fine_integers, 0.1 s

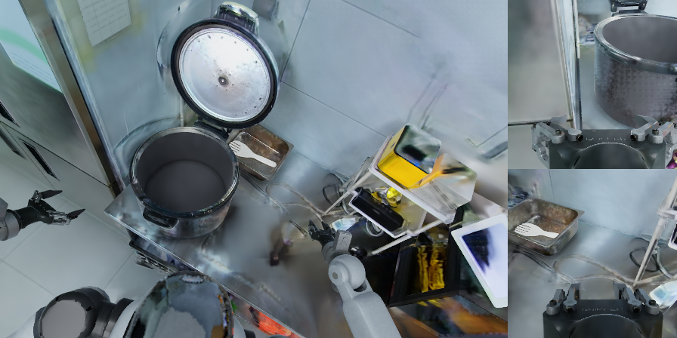R 478 -359 247, 76 9 -64, 13 -99 1, 47. L 299 465 271, 75 -31 -58, -36 -93 2, 102. Camera -5 -5 1189, 56 -6 -83, 20 -96 21
47769,-35925,24717,-27999,-1933,-13113,4659,29887,46548,27149,25945,-4750,13283,10180

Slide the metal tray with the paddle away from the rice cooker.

53213,-32415,23410,-28728,-1117,-12832,4569,29887,46548,27149,25945,-4750,13283,10180
